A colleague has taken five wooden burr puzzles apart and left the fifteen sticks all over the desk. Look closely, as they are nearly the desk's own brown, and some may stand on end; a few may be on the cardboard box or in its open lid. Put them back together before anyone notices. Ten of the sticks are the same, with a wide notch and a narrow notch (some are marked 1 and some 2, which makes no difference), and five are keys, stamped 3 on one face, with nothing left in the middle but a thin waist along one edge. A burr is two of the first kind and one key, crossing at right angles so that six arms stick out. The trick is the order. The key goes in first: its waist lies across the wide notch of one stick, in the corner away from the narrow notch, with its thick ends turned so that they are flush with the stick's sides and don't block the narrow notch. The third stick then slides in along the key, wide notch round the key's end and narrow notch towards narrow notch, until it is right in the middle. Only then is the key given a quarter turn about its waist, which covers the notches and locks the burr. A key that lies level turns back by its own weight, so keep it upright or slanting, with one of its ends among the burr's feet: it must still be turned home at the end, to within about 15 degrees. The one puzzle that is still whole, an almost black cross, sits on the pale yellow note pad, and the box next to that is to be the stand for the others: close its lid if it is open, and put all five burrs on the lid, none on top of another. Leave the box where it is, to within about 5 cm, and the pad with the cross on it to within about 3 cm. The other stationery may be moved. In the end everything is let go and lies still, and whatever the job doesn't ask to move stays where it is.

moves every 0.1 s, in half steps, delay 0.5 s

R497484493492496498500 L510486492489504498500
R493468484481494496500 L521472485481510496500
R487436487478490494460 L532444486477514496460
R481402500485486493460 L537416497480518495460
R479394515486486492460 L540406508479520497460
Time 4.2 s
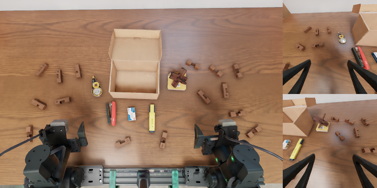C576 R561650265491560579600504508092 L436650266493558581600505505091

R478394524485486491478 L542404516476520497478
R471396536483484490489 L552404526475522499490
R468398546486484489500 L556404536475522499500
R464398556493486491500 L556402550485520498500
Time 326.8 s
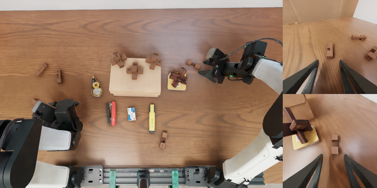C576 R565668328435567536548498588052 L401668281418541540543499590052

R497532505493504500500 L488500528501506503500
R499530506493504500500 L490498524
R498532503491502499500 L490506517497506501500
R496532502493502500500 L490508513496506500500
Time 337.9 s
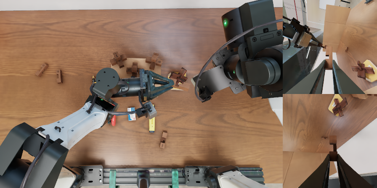C576 R559602299527586543442479579018 L527618291600498503502599487018

R476552469506486475490 L529554452502516504490
R472558474503486476490 L530552455500514504490
R486570480500492477490 L517538473497508505490
R498582487499496478490 L503520490
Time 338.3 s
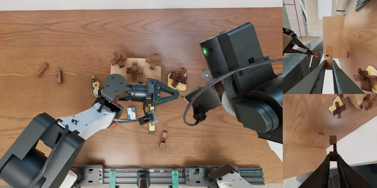C576 R552597292528579554430479568018 L531624283599498490501600497018

R503590488495496478490 L498512499
R506574490495498481490 L497510501
R512562491494502482490 L497510501
R518554490494502482490 L497512501
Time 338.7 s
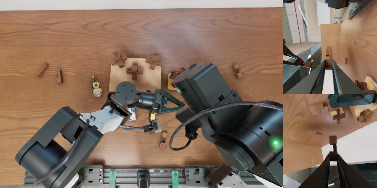C576 R546603286528575559421483559018 L536630276598499481501600500018

R520552491494504482490 L497510501
R519548492495504485490 L497510501
R518542494495504485490 L496508500
R518538494496504488490 L496508500
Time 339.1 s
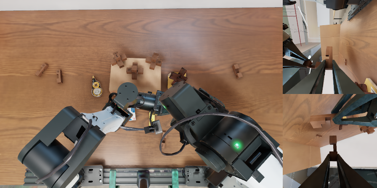C576 R545614284530575559417490556018 L536630276598499481501600500018

R515536495496504488490 L497508498
R515536495496504488490 L498506499
R515534495496504488490 L498504499
R515534495496504488490
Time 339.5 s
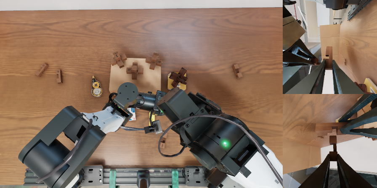C576 R546619282533575557417495555018 L536631276598500481500600500018

R514528497497504489490
R513524498499504490490
R512522500499504490490
R512520500499504490490
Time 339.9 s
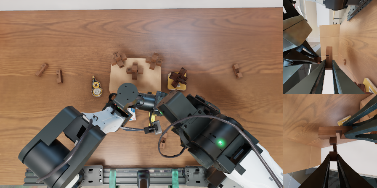C576 R547622281534576555417497555018 L536631276598500481500600499018

R513520501499504490490
R512520500499504490490
R510516499500504493490
R506510501499502495490
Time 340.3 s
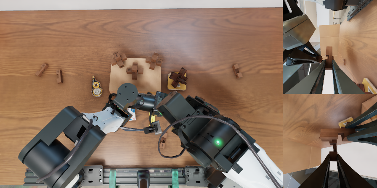C576 R547623281535576555417498555018 L536632276598500481500600499018

R503508502
R502506501
R502504501
R500502500
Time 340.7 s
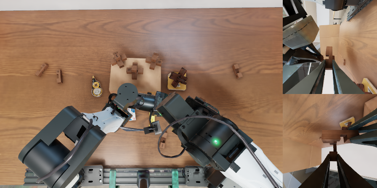C576 R548624281537575555417500556018 L536632276598500481499600499018

hold
hold
hold
hold
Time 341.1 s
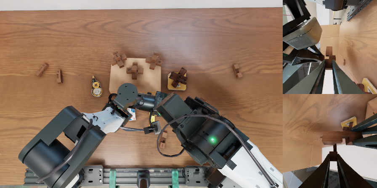C576 R549625281538575555417501556018 L536632276598500481499600499018

R496504495500502500490
R491506492502504501490
R486506489501506503490
R488506488501506503490
R488504488502506501490
R487502487502506501490
R489500491502506501490
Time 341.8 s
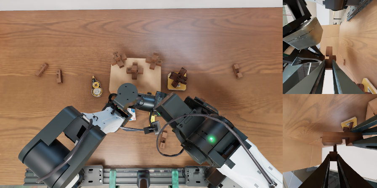C576 R548626281538575554417501556018 L536632276598500481499600499018

R493496496503506502490
R497492498
R498490499
R498492499
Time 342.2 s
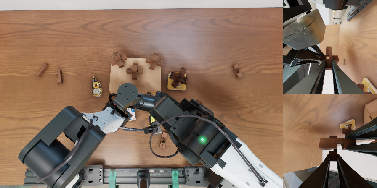C576 R546627279539575554419501558018 L536632276598500481499600499018

R498492499
R497492501
R496492502
R496492502
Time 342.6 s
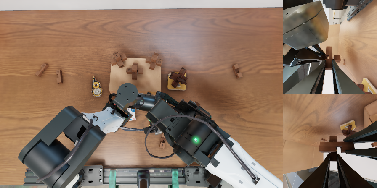C576 R545628279540575553420500560018 L536632276598500481499600499018

R496492502
R496494502
hold
hold
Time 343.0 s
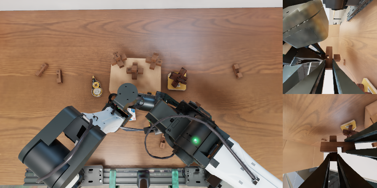C576 R545628278541574553420501560018 L536632276598500481499600499018

hold
hold
R497500498498498499490 L499500502
R490502497498496499490 L497500505500498500490
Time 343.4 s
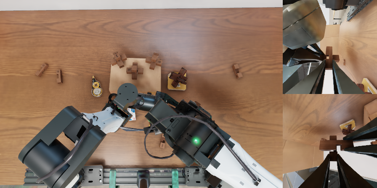C576 R545627279540574554420500560018 L536632276598500481499600499018

R487502494500492500490 L496500507
R485502493499492502490 L495500509
R485502493499492502490 L494500510500496500490
R485502493499492502490 L493500512
R485502493499492502490 L490500517500494500490
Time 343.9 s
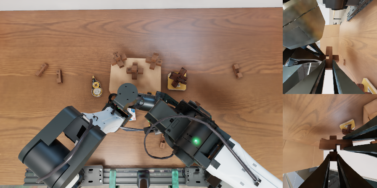C576 R544627278540574554420500559018 L536632276598500481499600499018

R490502494499494502490 L489498519503494499490
R493502496 L487498522501492498490
R495500497 L487498522501492498490
R497500498 L489500519500494500490
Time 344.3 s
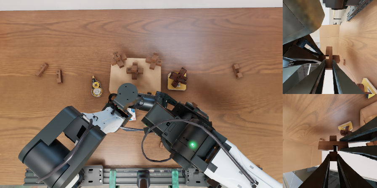C576 R542627277538574555417500556018 L536632276598500481499600499018

L493498515
L496498511
L497498510
L497498510
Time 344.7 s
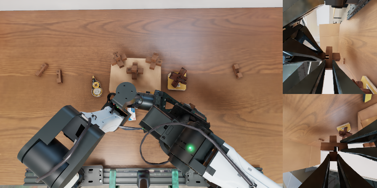C576 R541627277537574556416500554018 L534632278599500483499600498018

L497498510
L497498510
L498498508
L500498504
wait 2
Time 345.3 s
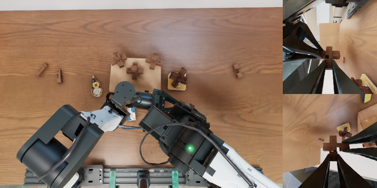C576 R540627277536574556416500554018 L534632278599500484499600498018

hold
hold
hold
hold
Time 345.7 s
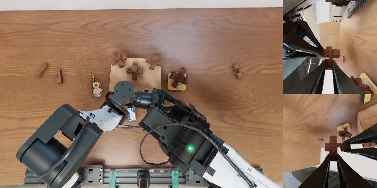C576 R540627277536575556416500554018 L533632279599501485499600498018

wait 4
R500500500500498500520
R500500500500498500520
R501502498500500500516
hold
R502504501
R502504501
R503490499505500503500
R507478497508500510500
R511460493515500518500
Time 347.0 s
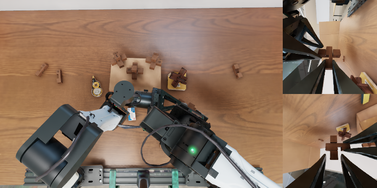C576 R540626276535575556415500553036 L534632280599500486499600498018

R515448490519500523500
R520454479509510524500
R521466468497518524500
R511478469491526527540
R503482476493532535540
R498490476492536537535 L490490520496496502490
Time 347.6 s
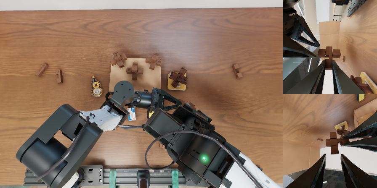C576 R541621275528574561416488553036 L534632280599500486499600498018

R498494476491538539516 L483484539491492507490
R496496476492540537507 L471464555492486505490
R496498476490540536500 L469438556500486500490
R495500481491534530500 L475442541504490498490
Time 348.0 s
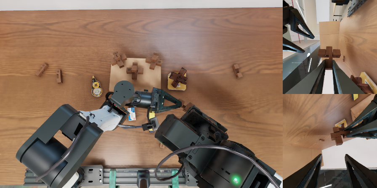C576 R544616271525578557422482559075 L534632280599500486499600498018

R493502484491534527500 L473442537505490499490
R491504483490534524500 L466446538503488499490
R489504484488534523500 L461442542504488498490
R482508487488536521500 L458434542508486495490
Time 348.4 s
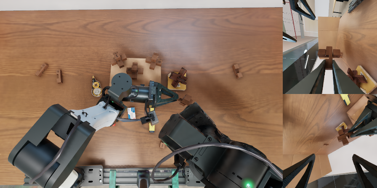C576 R543616267521584549436474572091 L530629288600504493495600491018

R478510489488536521500 L456436539507486497490
R474512489488536521500 L453436539507486497490
R468518490487536518500 L450432537510484495490
R462524493485536517500 L445432533515484495490
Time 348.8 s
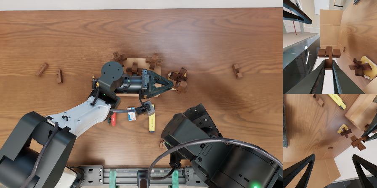C576 R542616264517589543449470581091 L524621296600504502496600492018

R457528493485534514500 L445436530515484495490
R465520493488526512500 L459448522512490496490
R456532492487528511500 L458486519504490498490
R444546492484534511500 L455522517496488500490
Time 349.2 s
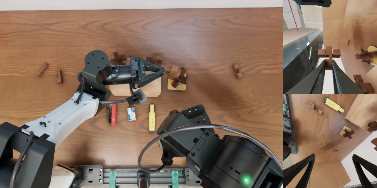C576 R539618263516592536465471589091 L516612304599502512499600496018

R448548494485532510500 L457534514493488500490
R451556489484534507500 L475538503489494503490
R453564486484536507500 L490532497489498503490
R460564485484532504500 L497526493490500501490
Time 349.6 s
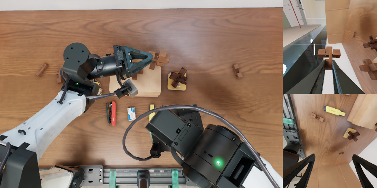C576 R534622261517595527478477595091 L508604310598499520501600502018

R468574479483534501500 L498526492490500501490
R474584473481536500500 L498526492490500501490
R482580473480534498500 L499526495490500501490
R490584470480532495500 L498518496493500500490
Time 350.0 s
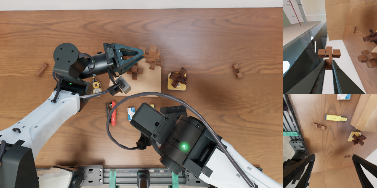C576 R525630261517597519493483598091 L503605312597498525501600503018

R493584473484528495500 L499512497
R498582473484526495500 L501510498
R504560474487520494500 L500506500
R513548475486514492500 L500504500
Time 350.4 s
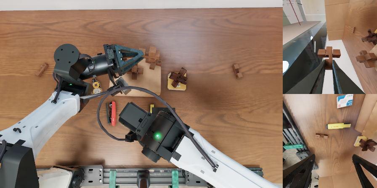C576 R520641260518598510507489599091 L502607312597499525501600501018

R520544475487510490500 L502504501
R524544475488508488500
R523540477490508489500
R520536479491508492500
